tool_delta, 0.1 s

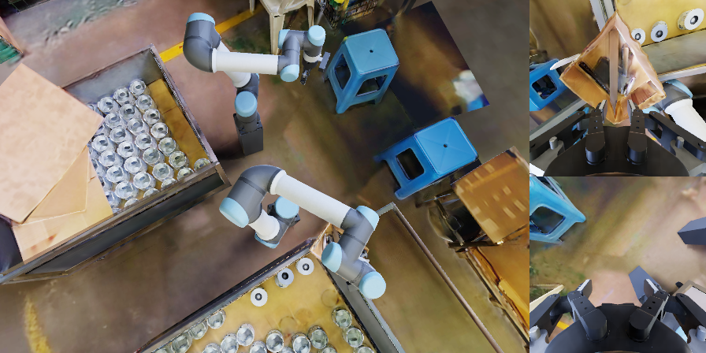R 209 1320 860, -2 100 -2, -37 -2 -93, 85. L 305 1183 1, -4 94 35, -96 6 -27, 35. Camera 1809, 0 97 25, 100 0 0

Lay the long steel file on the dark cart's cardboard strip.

R500500500 L498490525500499502501
